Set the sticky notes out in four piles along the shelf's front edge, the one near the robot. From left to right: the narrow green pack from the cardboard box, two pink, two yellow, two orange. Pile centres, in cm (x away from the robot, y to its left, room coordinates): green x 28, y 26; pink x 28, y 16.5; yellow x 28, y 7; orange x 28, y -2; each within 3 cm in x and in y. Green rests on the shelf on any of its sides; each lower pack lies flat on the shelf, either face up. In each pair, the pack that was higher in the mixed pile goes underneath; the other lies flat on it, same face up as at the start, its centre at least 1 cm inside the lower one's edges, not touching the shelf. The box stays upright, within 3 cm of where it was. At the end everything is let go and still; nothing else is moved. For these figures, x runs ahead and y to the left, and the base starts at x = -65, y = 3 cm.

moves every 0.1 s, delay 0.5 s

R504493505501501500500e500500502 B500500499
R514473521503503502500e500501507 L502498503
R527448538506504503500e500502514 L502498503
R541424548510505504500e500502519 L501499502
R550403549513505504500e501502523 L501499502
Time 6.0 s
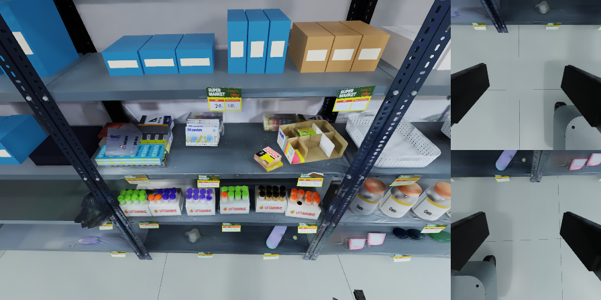C542 R609741304503591541600499495087e607647187 L403743296502590543600501495087e393642180 E500542

R556390543515504503500e502502526 L501499502
R558382531516503502500e503501528
R556382516517502500500e503500528
R551388501516501498500e504499526
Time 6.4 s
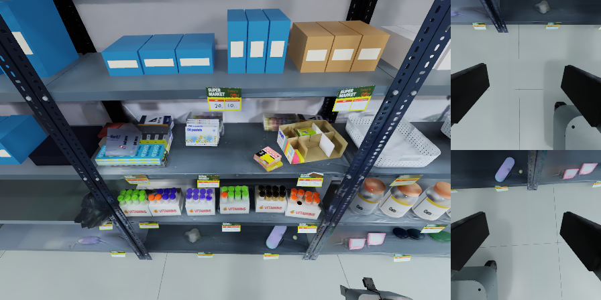C542 R620721316502588547600502491087e608647192 L403743296501590543600501495087e393642180 E500542

R543401490514500496500e505499524
R533419485512500495500e504498519
R523442485509500496500e502499513
R512467489506500497500e500499508
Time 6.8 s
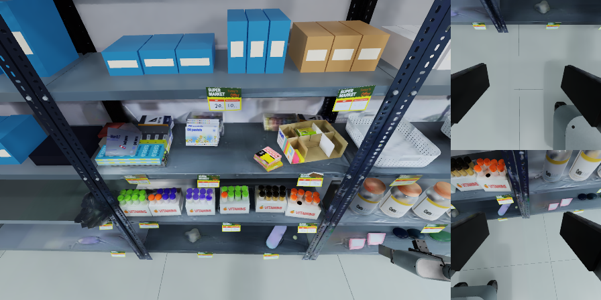C542 R645672328503575566599506489087e609648202 L403743296501590543600501495087e393642180 E500542

R506487496e499500502
R501497499
hold
hold
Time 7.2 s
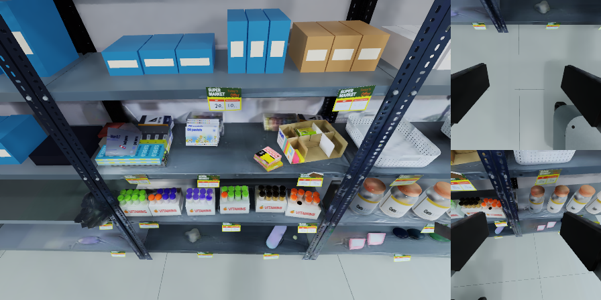C542 R658638322507563577600501490087e611647210 L403743296502590543600501495087e393642180 E500542

hold
hold
hold
B504503504
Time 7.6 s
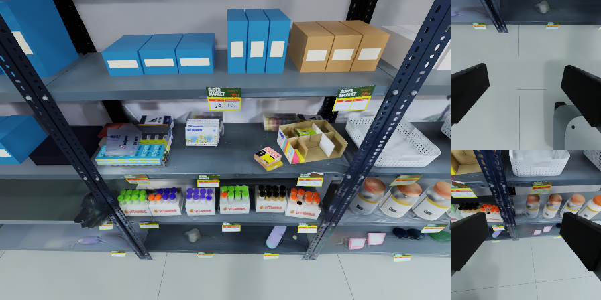C542 R660635321509561579599499490087e611647212 L403743296501590543600501495087e393642180 E500542

B508505508
B512508511
B515510512
B516511513
B516511514
B516511514
B516510514
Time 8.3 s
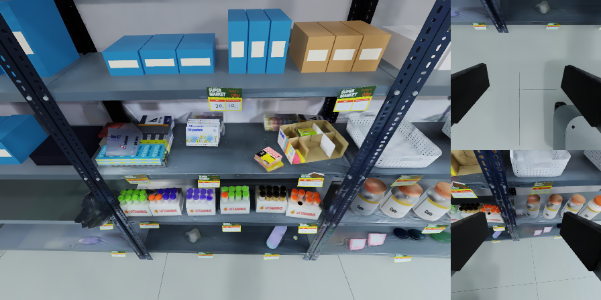C542 R658635323508561579600499490087e611647213 L402743296501590543600501496087e393642180 E500542

B516510515
B516510515
B516511514
B516511514
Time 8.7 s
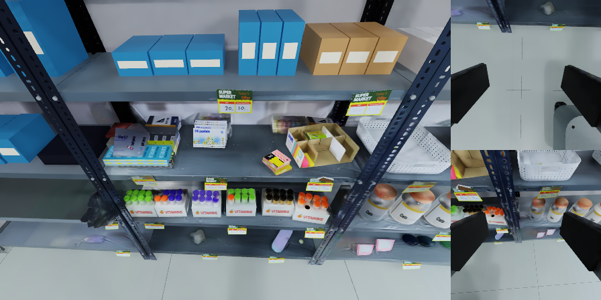C542 R655634322508561579600499491087e608646212 L399742293501590543600501496087e390642177 E500542

B516511514
B516511514
B516510515
B516510515
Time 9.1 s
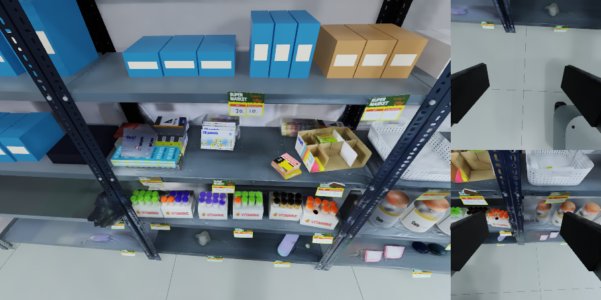C542 R656633324507561579600499491087e609646214 L400742294501590543600501497087e391641178 E500542

B516510515
B516511514
B516511514
B516511514
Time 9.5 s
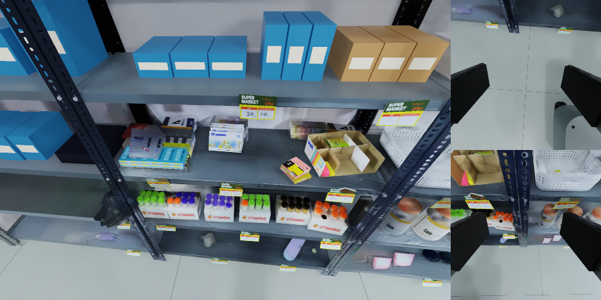C542 R657634325507561579600499492087e611647214 L401743294501590543600501497087e393642178 E500542

B516510514
B516510515
B516510515
B516511515
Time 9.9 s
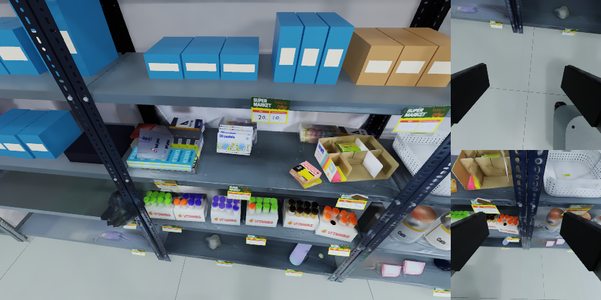C542 R653635320508561579600499490087e605648210 L397744294501590543600501496087e387643177 E500542

B516511514
B516511514
B516510514
B516510514
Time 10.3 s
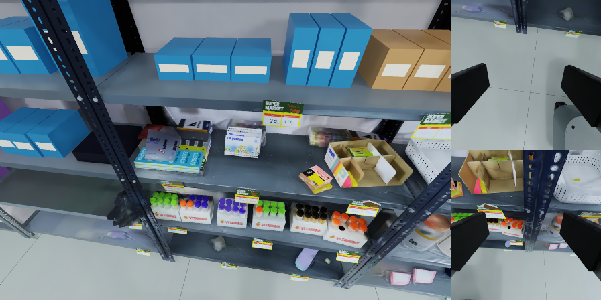C541 R657632324506561579600499492087e611644213 L401740292500590543600501498087e394640176 E500542

B516510514
B516510514
B516511515
B516511515
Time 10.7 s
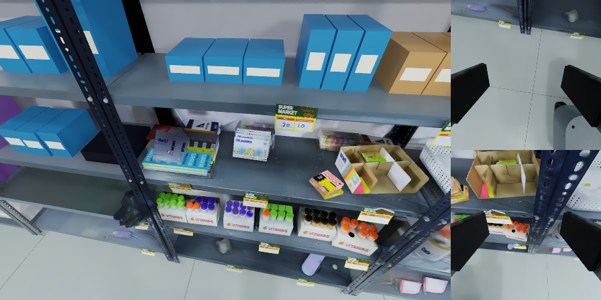C542 R657636323507561579600499491087e610649213 L401744293501590543600501497087e392644177 E500542

B516511515
B517510514
B517510514
B516510514
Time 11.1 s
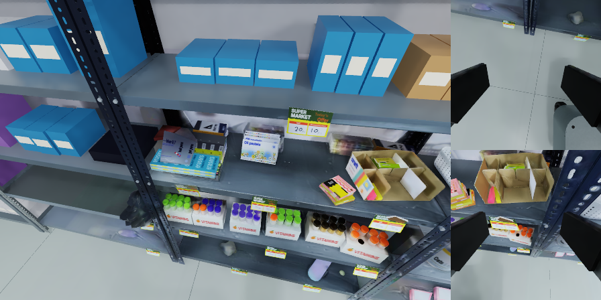C542 R655633324507561579600499491087e609646214 L400742294501590543600501497087e391641178 E500542

B516510514
B516510514
B512508510
B508505507
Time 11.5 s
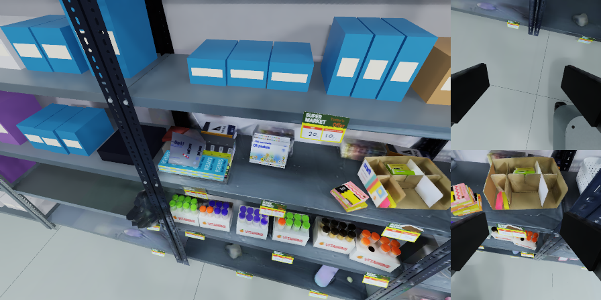C542 R658633324507561579600499491087e612645214 L402741295501590543600501497087e394641179 E500542

B504503504
hold
hold
hold
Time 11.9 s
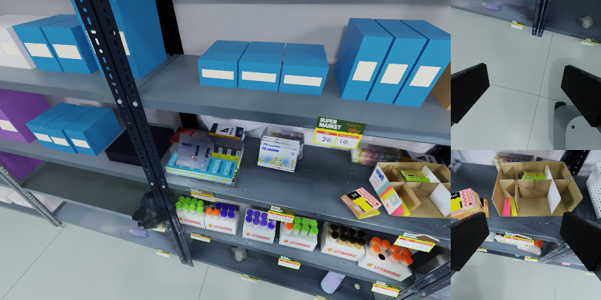C542 R658632320508561579600499490087e611645210 L402741293501590543600501496087e393640177 E500542

hold
R502501507e503499505
R507503525501500502500e508498516
R512505546e514495530
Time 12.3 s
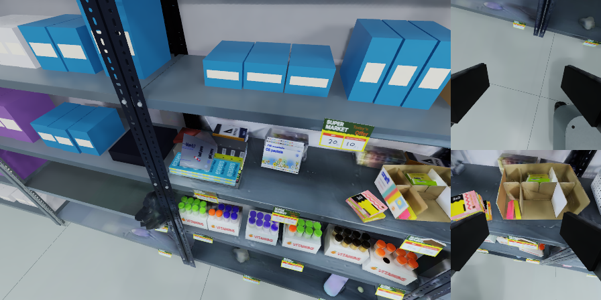C541 R658635318508561579600499490087e611648209 L402744292501590543600501496087e392643176 E500542

R516507561501499501500e518491539
R518507568e520488543
R519507567e521485543
R517506560500501499500e518484538
R515505545e515486529
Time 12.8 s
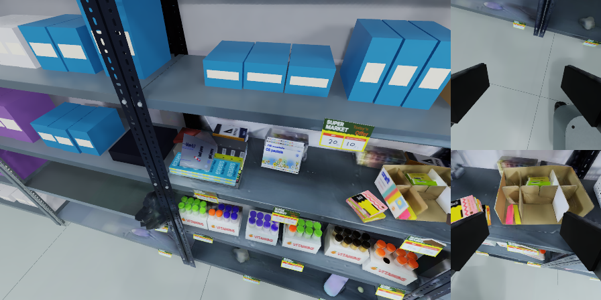C541 R661637329507560580600501490087e614646216 L402744292501590543600501496087e392643176 E500542

R510503526499500499500e509491518
R504500510e504496507
R500500502
hold
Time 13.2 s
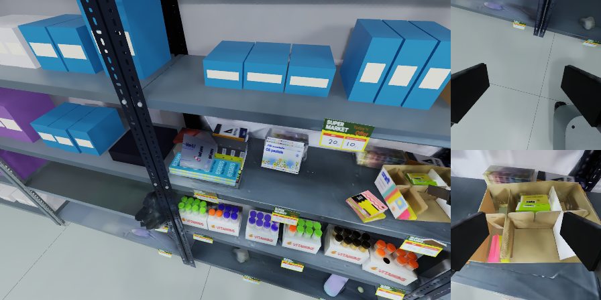C541 R670640356507560580600501490087e622641231 L402744292501590543600501496087e392643175 E500542

hold
hold
R503508510e499499505
R506523528e497495514
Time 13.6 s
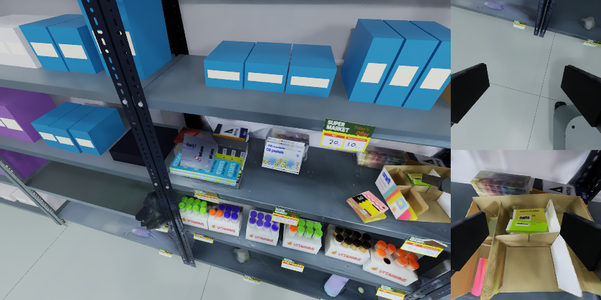C541 R673641363508560580600500490087e626638238 L402744292501590543600501496087e392643176 E500542

R505526530500501500500e497494515
R501512515e498497507
R499503503
hold
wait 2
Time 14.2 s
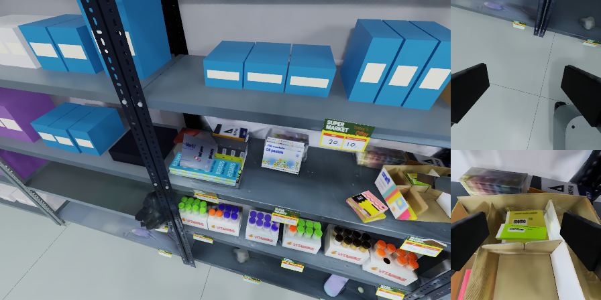C541 R676648371509560579599500489087e625637241 L402744291501590543600501496087e392643175 E500542

R499500500e498500501
R497500501e496500503
R497500502e496500503
Re498500502
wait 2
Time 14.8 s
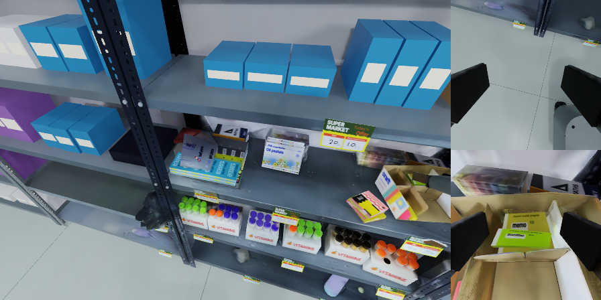C541 R675649372509560579599500489087e625637242 L402744292501590543600501496087e392643175 E500542

hold
hold
R500503500e499500500
R501509499e496502499
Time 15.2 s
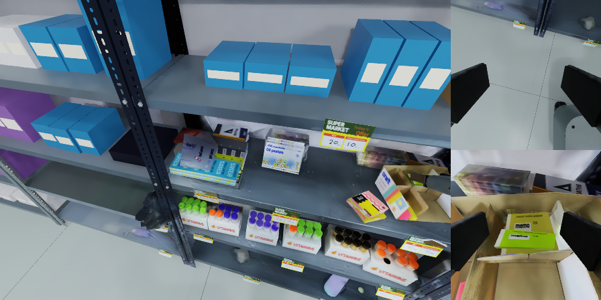C541 R674649373509560579599500489087e624637243 L402744292501590543600501496087e392643175 E500542

R501511499e495502499
R501505500e497501500
hold
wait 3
R500503500
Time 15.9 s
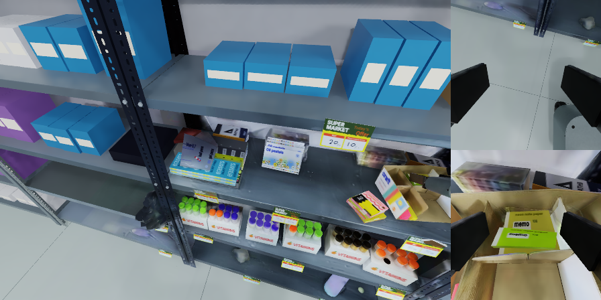C541 R675651373509560580599500489087e622637243 L402744292501590543600501496087e392643175 E500542

R500504500
R499505500
R500505500
R500503499500500500495
R500501500500500500495
R500500500500500500491
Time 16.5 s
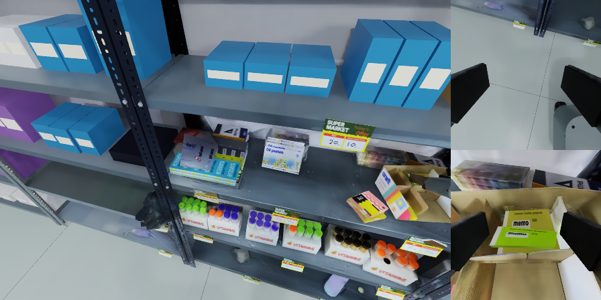C541 R675652373509560580599499489087e622637243 L402744292501590543600501496087e392643175 E500542

R500499500500500500491
R500500500500500500491
R500500500500500500495
R500500500500500500495
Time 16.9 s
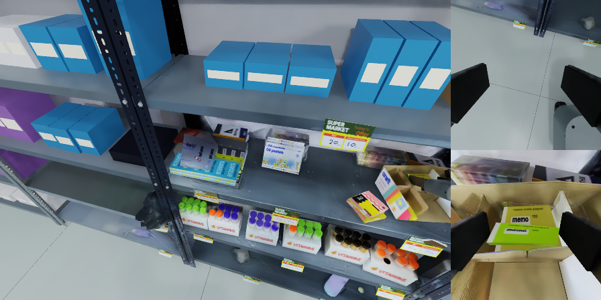C541 R675654373509560579599499489084e622638242 L402744292501590543600501496087e392643175 E500542

R500498500500500500495
R500496500500500500505
R500492500e508499498
R500489500e510498498
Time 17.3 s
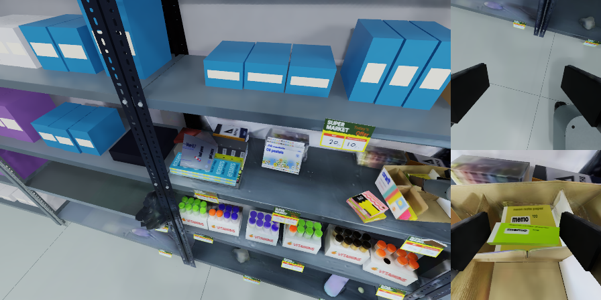C541 R675654373509560579599499489083e622638242 L402744292501590543600501496087e392643175 E500542

R501489500
R501489500
R500490496
R500491492
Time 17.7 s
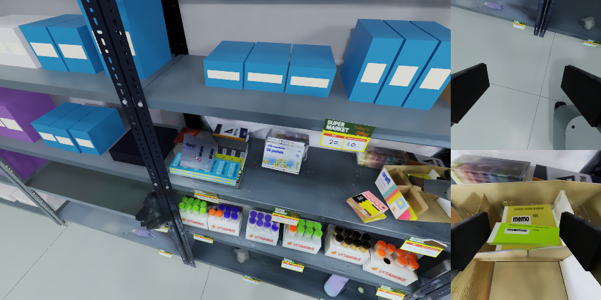C541 R675653372509561579599500489083e623637242 L402744291501590543600501496087e392643175 E500542

R499492491
R499493491
R500496495e507501494
Re506500496
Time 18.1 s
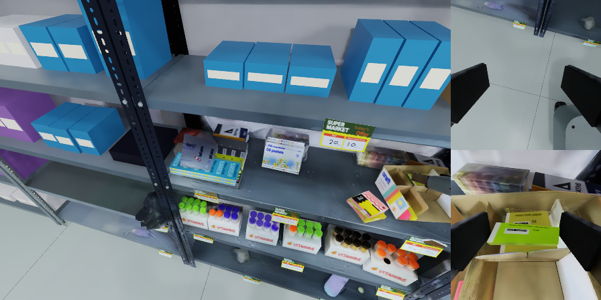C541 R675648372509560579599500489083e625637242 L402744292501590543600501496087e392643175 E500542

hold
hold
hold
R492500500e497501500
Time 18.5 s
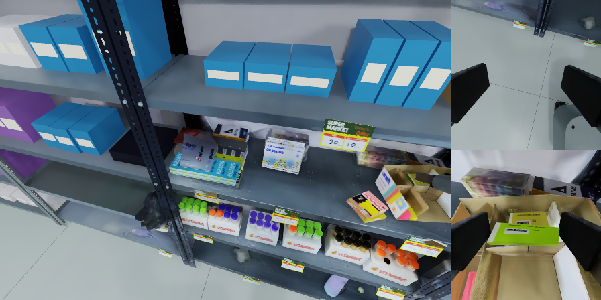C541 R674645369509560579599500489083e625637240 L402744292501590543600501496087e392643175 E500542

R470500500498501499500e487505499
R444499498496501499500e476508499
R424493495496502499500e468510498
R415485492498504499500e463511496
R417477488502505499500e461510494
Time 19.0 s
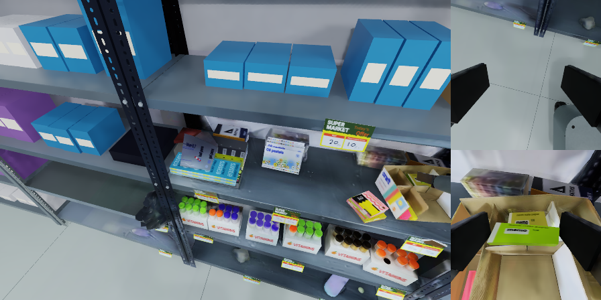C541 R674645369509560579599499489083e624638240 L402744292501590543600501496087e392643176 E500542

R425472484504505500500e463508493
R442474485504504501500e472505495
R464482490503503501500e483503497
R486493496e493501498
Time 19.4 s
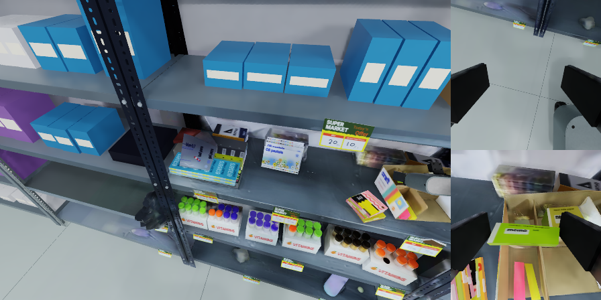C541 R644642368514564576599498484083e614641239 L402744292501590543600501496087e392643175 E500542

R498499500
hold
hold
hold
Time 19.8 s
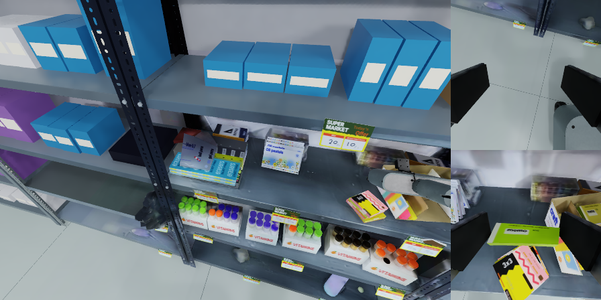C541 R619632363518560578597499477083e602644237 L402744292501590543600501496087e392643175 E500542

R493504502500500501500e498500500
R477516510498501504500e490499503
R454531518495502506500e480497509
R432540523494502506500e471495512
R414544524494502505500e464493514
R400544522495502503500e460491515
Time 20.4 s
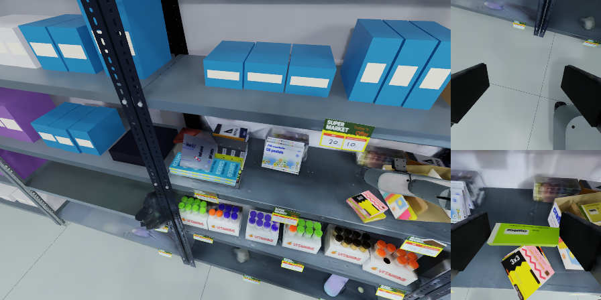C541 R618631363519560578597500477083e599644238 L402744292501590543600501496087e392643176 E500542

R395540516e459489515
R395532510500499497500e459487513
R404522506503499495500e462485512
R416514503505498494500e466485510
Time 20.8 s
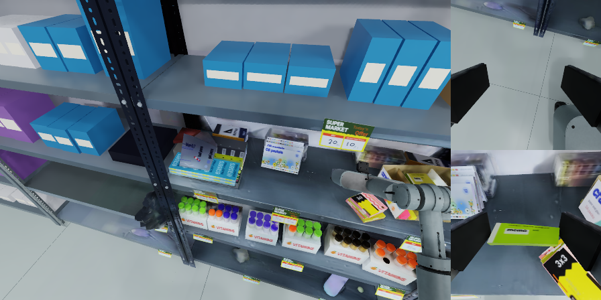C541 R592649372516568572596507472083e589642242 L402744291501590543600501496087e392643175 E500542

R431508500506497494500e472487508
R451504499505498496500e480490505
R471501499503498497500e487493503
R489500499e495497501
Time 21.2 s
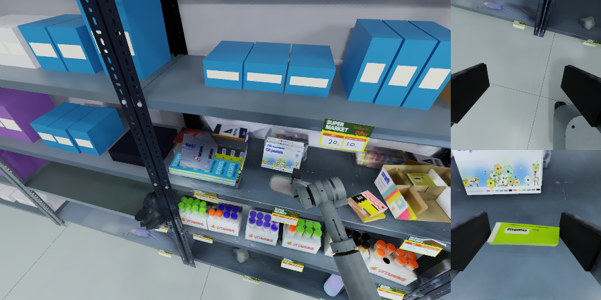C541 R549663379519567572595505470083e573637248 L402744291501590543600501496087e392643175 E500542

hold
hold
hold
hold
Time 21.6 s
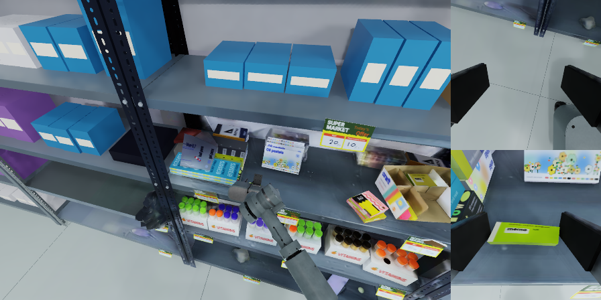C541 R526665380521560577597500474083e564633251 L402744291501590543600501496087e392643175 E500542

R498502501
R497504502
R497505502
R497505501500501500500
R498505500
R499504500
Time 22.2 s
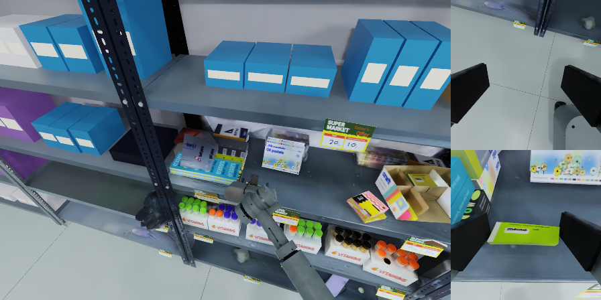C541 R526665380521560577597500474083e563632251 L402744291501590543600501496087e392643175 E500542

R500503500
hold
R500501500500500500514e496501496
R500500500500500500505e496501496
